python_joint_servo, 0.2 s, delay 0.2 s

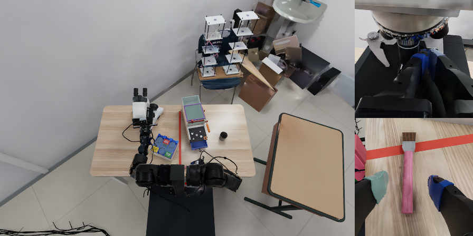R joints 0 40 -50 61 -10 27 49, 140 -73 40, 16 87 -47, 98 -19 0, 43. L joints -22 -25 20 66 -33 16 -10, 457 251 212, 98 14 -10, 14 -99 0, 0. Camera -167 -11 1354, 47 2 -88, 1 -100 -2
right.servo_j([-0.001, 0.705, -0.871, 1.071, -0.173, 0.470, 0.849])
right.gripper.move(0.043)
left.servo_j([-0.384, -0.440, 0.354, 1.151, -0.582, 0.287, -0.169])
left.gripper.move(0.000)

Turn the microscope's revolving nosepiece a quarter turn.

right.servo_j([0.026, 0.719, -0.929, 1.067, -0.132, 0.451, 0.848])
right.gripper.move(0.044)
left.servo_j([-0.363, -0.531, 0.322, 1.131, -0.626, 0.138, -0.192])
